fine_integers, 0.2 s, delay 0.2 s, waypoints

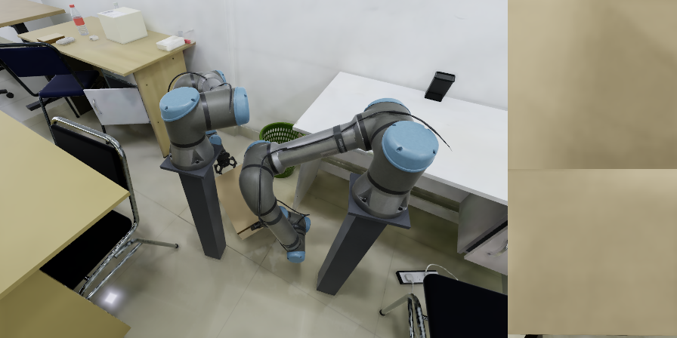R 163 91 136, 31 34 -89, 71 -70 -2, 88. L 472 399 121, -28 -46 -84, -69 70 -15, 88. Camera -532 -86 1314, 66 21 -72, 30 -95 0
16306,9101,13642,-26506,-10974,-6375,8760,47159,39927,12105,9524,-24705,4701,8760

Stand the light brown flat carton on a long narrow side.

14303,8816,15094,-27460,-10821,-7024,8753,46508,37288,12909,8526,-24904,5771,8760
